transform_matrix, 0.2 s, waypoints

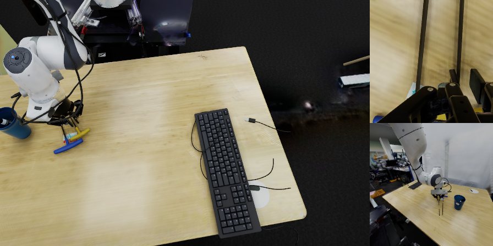R 579 -97 24, 0 0 -100, -56 83 0, 21. Camera 995 311 820, -45 1 -89, 2 100 1
matrix: -0.828 -0.560 -0.004 0.579 -0.560 0.828 -0.004 -0.097 0.005 -0.001 -1.000 0.024; gripper: 0.021

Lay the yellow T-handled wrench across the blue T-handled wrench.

matrix: -0.828 -0.560 -0.005 0.578 -0.560 0.828 -0.003 -0.097 0.006 0.000 -1.000 0.027; gripper: 0.020
